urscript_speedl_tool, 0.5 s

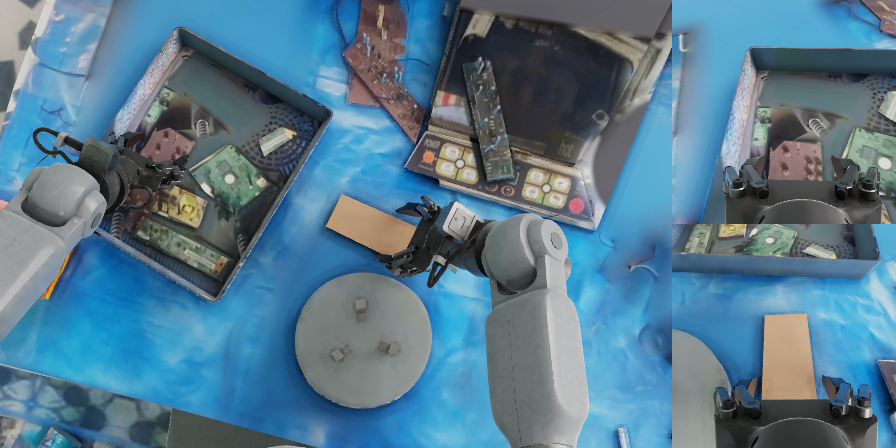R 79 1436 329, -51 82 25, 44 0 90, 76. L -259 1414 457, 28 79 55, 89 0 -46, 77. Camera 1451, 0 97 23, 100 0 0

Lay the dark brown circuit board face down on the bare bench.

speedl(in_tool([0.033, 0.000, -0.060, -0.01, 0.00, 0.00]), a=5) # right
rq_move(36) # right
speedl(in_tool([0.001, -0.001, 0.000, 0.00, 0.00, 0.00]), a=5) # left
rq_move(33) # left
